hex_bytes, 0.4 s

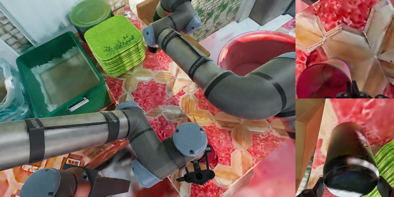R -43 648 722, -38 88 28, -59 0 -81, 81. L 103 700 101, 15 99 3, -98 15 -14, 6. Camera 964, -9 89 45, 99 10 0

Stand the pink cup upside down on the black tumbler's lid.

8047FD80180080080085C800800800800800800FF9
